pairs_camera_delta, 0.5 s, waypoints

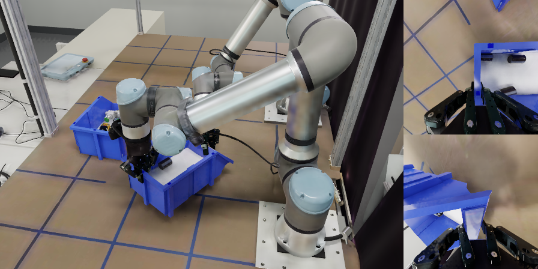R 28 66 1297, 10 98 -15, 58 7 81, 42. L -179 131 1074, 0 80 60, 69 -43 58, 17. Camera 901, 0 -80 -60

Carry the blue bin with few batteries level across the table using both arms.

R: position x=+2 y=+14 z=+9 rotation rx=-0.2 ry=+0.0 rz=-0.1 grip=-40 | L: position x=+0 y=+14 z=+9 rotation rx=+0.0 ry=+0.0 rz=-0.2 grip=-17
